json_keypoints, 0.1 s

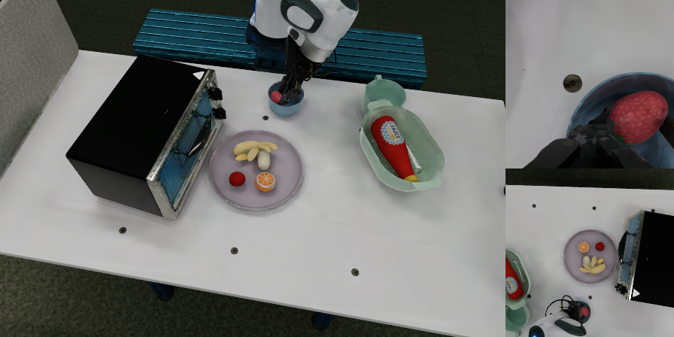R 255 41 28, -3 -38 -92, -99 -11 7, 41. Camera 1101 99 918, -54 -9 -84, -16 99 -1
{"arm": {"points": [258.3, 86.9, 138.4, 285.3, 44.3, 25.3, 225.0, 37.5, 29.9]}}

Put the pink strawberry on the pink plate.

{"arm": {"points": [255.6, 88.3, 144.6, 261.5, 44.0, 32.8, 241.3, 41.7, 34.5]}}
